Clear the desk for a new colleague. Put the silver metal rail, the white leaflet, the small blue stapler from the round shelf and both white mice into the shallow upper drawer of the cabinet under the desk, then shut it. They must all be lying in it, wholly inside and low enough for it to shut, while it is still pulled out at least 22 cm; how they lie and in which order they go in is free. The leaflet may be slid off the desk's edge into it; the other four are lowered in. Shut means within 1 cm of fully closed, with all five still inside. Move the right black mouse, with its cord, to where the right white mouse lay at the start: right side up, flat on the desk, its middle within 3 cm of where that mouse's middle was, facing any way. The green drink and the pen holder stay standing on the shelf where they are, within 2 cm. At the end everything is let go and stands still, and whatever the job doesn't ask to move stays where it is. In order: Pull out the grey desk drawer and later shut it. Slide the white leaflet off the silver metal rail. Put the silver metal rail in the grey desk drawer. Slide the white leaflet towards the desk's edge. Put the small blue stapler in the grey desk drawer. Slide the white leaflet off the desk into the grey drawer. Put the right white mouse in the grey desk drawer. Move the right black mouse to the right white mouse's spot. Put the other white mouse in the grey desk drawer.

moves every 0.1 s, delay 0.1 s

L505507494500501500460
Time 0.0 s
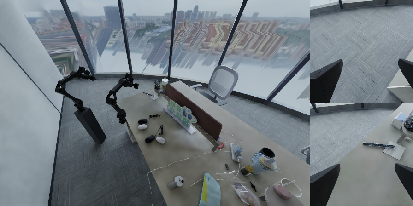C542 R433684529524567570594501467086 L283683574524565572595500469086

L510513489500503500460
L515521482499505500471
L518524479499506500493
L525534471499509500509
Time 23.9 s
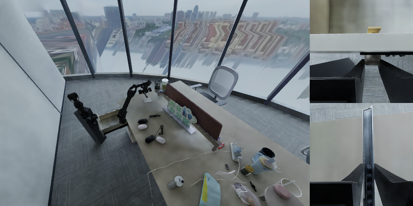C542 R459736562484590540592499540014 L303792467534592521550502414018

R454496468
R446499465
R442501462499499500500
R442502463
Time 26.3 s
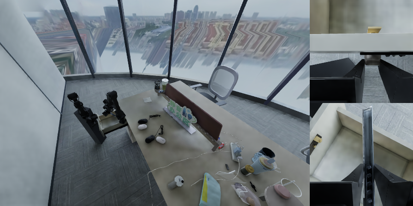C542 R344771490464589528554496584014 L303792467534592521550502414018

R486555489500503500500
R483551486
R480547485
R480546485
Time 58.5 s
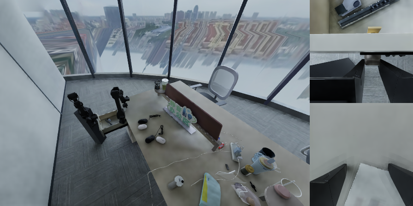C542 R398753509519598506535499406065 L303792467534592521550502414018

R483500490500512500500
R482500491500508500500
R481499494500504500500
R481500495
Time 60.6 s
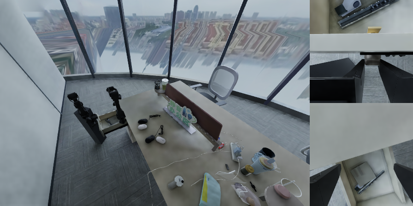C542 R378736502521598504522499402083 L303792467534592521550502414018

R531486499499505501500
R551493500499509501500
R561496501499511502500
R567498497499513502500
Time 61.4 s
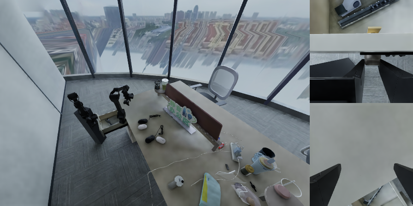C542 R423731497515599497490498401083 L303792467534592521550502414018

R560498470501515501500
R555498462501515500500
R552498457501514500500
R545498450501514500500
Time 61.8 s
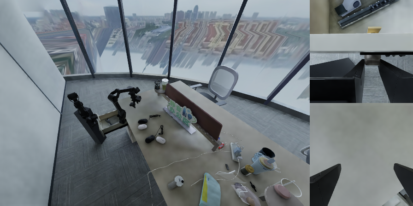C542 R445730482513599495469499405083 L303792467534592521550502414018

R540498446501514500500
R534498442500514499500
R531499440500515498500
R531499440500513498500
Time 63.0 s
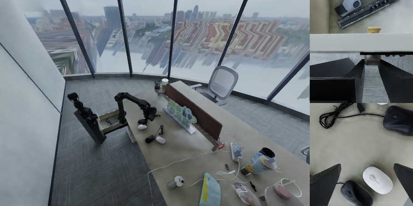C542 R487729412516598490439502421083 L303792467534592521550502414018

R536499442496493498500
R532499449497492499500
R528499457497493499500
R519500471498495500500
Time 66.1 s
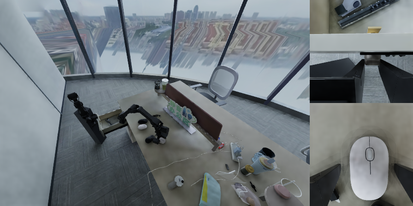C542 R514752381519597488451499413061 L303792467534592521550502414018

R500499500500500500475
R500500500500500501492
R500500500500500500493
R500500500500500500493
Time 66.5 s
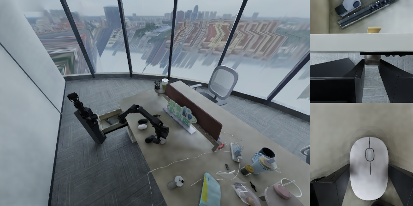C542 R514752381519597488451499413053 L303792467534592521550502414018

hold
hold
hold
R501493499
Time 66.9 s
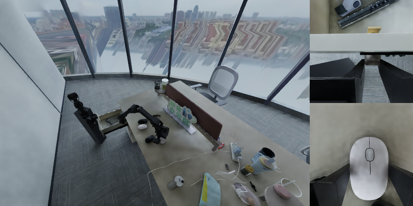C542 R514752381519597488451499413053 L303792467534592521550502414018

R501486499
R499470500
R498458502
R492460507
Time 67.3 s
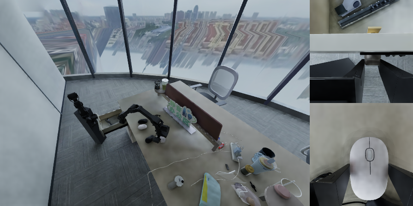C542 R514742381519598489451499413053 L303792467534592521550502414018

R487468512499499500490
R476481528500497500490
R469489542500495500490
R463496553500493500490
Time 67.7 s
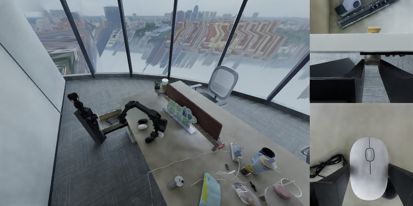C542 R506732391519597489454499411053 L303792467534592521550502414018

R462500557500492500490
R460501558500490500490
R460501557500489500490
R461500557500487500490
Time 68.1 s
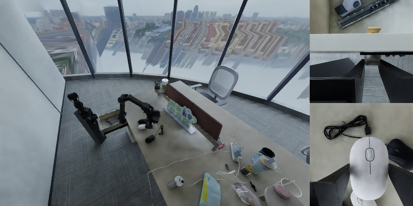C542 R490731415521597492467499406053 L303792467534592521550502414018

R460501557500486500490
R460502558500483500490
R461502558500481500490
R461502558500478500490
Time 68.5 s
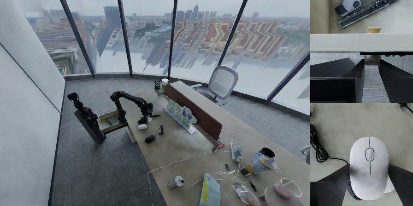C542 R475731438523597497490499401053 L303792467534592521550502414018

R460502558500476500490
R461502558500473500490
R461501558500470499490
R461502558500468500490
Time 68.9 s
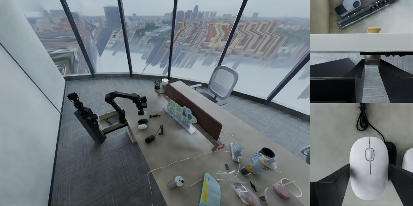C542 R460731462523597505527499404053 L303792467534592521550502414018

R461502558500467500490
R457503555500467500490
R453503552500467500490
R447503545500467500490
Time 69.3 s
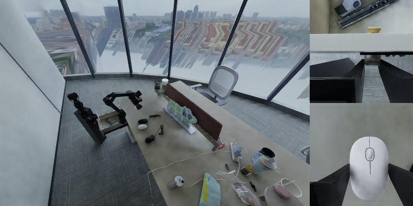C542 R440732487517597516572499430053 L303792467534592521550502414018

R443503539500467500490
R438504530500467500490
R435503524500467500490
R432503518500467500490
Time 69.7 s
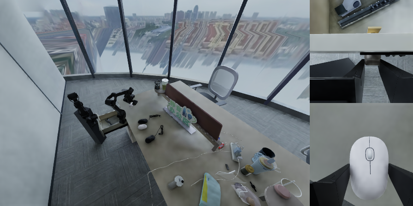C542 R419733498509597522594499465053 L303792467534592521550502414018

R431502515500467500490
R431502511500468500490
R431502509500470500490
R430502506500472500490
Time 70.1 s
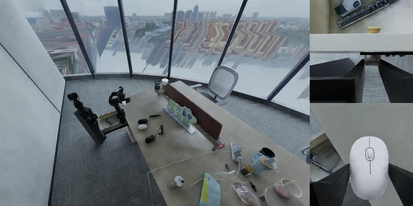C542 R391735504499597523600499509053 L303792467534592521550502414018

R430502504501473500490
R431505502501476500490
R431508501500478500490
R438521501500483500490
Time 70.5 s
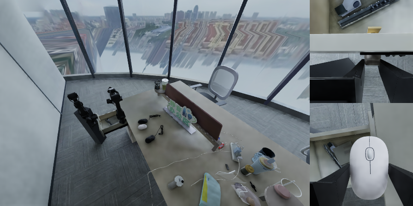C542 R363737505491597522591499543053 L303792467534592521550502414018

R444533501500486500490
R464551500500492500490
R479561500500496500490
R493566500
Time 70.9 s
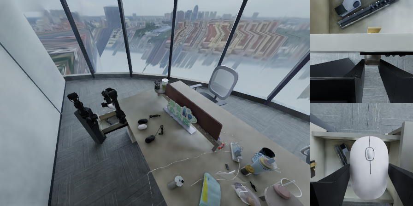C542 R348756505488597520584499554053 L303792467534592521550502414018

R498565500500501500490
R501563500
R501560500
R500556501
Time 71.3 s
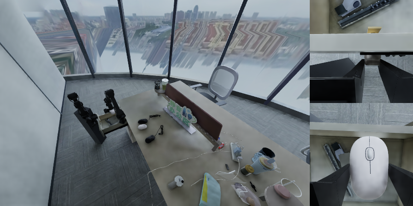C542 R347782505489597520585499553053 L303792467534592521550502414018

R500554500
R500543500
R499534500
R499522501
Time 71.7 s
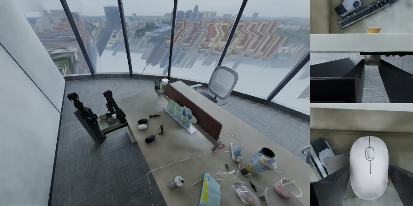C542 R348800504489597520585499553053 L303792467534592521550502414018

R500515501
R500507501
R500503500
hold
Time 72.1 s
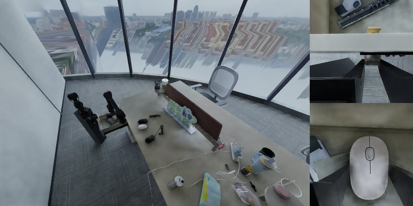C542 R348804504489597520585499553053 L303792467534592521550502414018

hold
hold
R499499500500500500521
R500499500500500500521
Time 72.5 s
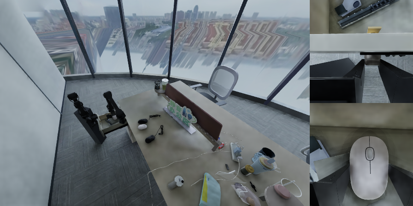C542 R348804504489597520585499553057 L303792467534592521550502414018

R500500500501500500515
hold
hold
hold
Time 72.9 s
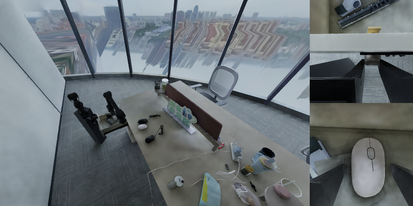C542 R348804505489597521585498553071 L303792467534592521550502414018

hold
hold
R500493500500500500513
R500487500500500500513
R500470501500500500505
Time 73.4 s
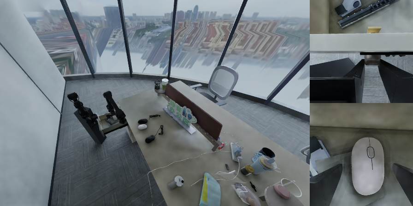C542 R348801505489597521585498553087 L303792467534592521550502414018

R500457500
R499442500
R501435500
R499431501500497500500
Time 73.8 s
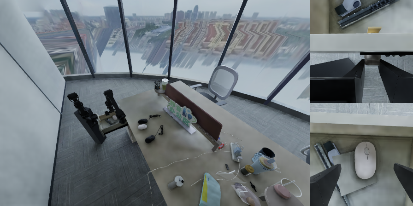C542 R348780505489597521585498553083 L303792467534592521550502414018

R499431499500493499500
R501431500500490498500
R503431501500489497500
R517440500499492497500
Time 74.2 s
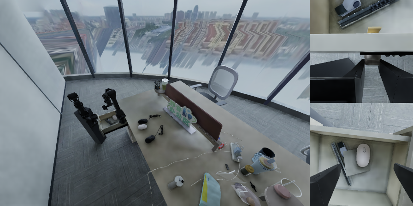C542 R348752506489598519578497562083 L303792467534592521550502414018

R530447499499495498500
R550466498499501498500
R561478498500505497500
R567490497499510497500
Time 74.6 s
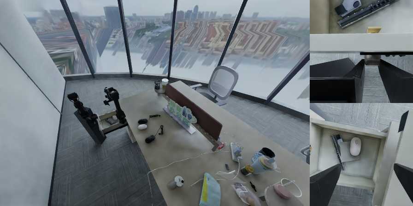C542 R365737505492598517578496562083 L303792467534592521550502414018

R567494497499513498500
R568497497499517499500
R568498496499518499500
R568497494499520499500
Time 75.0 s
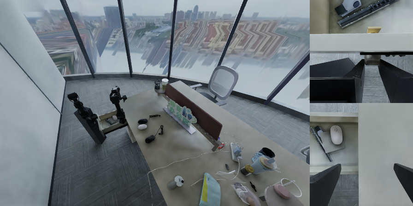C542 R393734503498599516590495544083 L303792467534592521550502414018

R568497493499521499500
R567497490499522500500
R567496488499522500500
R565496480499522500500
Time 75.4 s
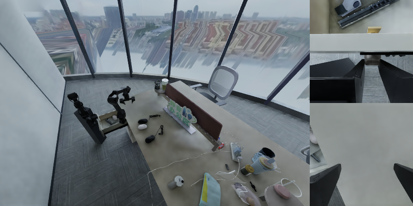C542 R420733499502599514599496515083 L303792467534592521550502414018

R563496474499522500500
R558497465499522500500
R554496460499522500500
R548496453499522500500
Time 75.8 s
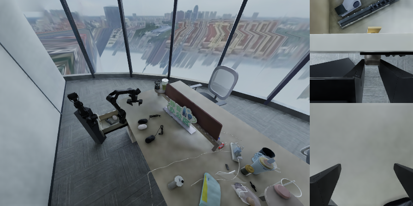C542 R443732485506599511599496483083 L303792467534592521550502414018

R544496449499522500500
R537497443499522501500
R531497439500522501500
R524497436500522501500
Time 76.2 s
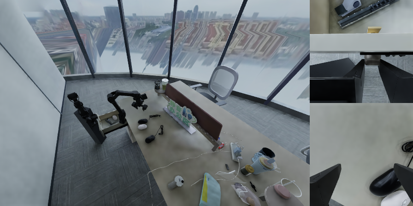C542 R458731462507599508588497453083 L303792467534592521550502414018

R520497435500522500500
R519496435500521500500
R519497436500519500500
R521497435500516500500
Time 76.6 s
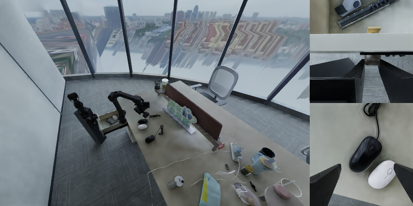C542 R467730433509599506569499427083 L303792467534592521550502414018

R521498435501513500500
R522497435501510500500
R522498435500508500500
R522498436500506500500
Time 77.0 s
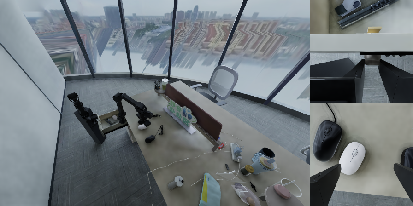C542 R475730406509599507558500418083 L303792467534592521550502414018

R522498436501504500500
R519498443
R517498451
R512499467
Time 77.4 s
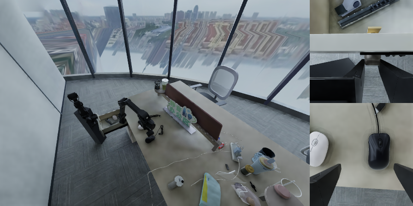C542 R482730387509599508555501417083 L303792467534592521550502414018

R507499479
R504500491
R502500497
hold
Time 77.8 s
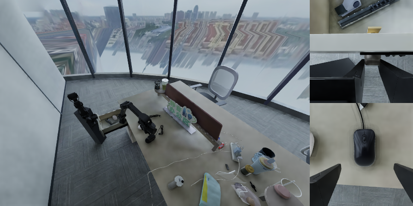C542 R483730381509599508555502417083 L303792467534592521550502414018

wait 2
R502507501
R503514502500500499500
R504531505
R507544506501501500500
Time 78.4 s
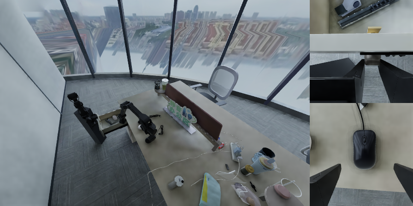C542 R484736382510599508556501417083 L303792467534592521550502414018

R507542506
R507534505
R505522504
R503516503
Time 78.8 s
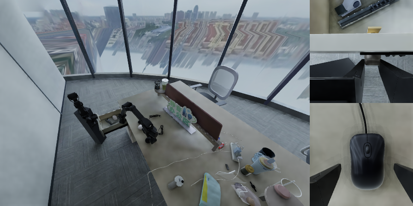C542 R487750385510599509555502417083 L303792467534592521550502414018

R501507501
R500503500
hold
hold
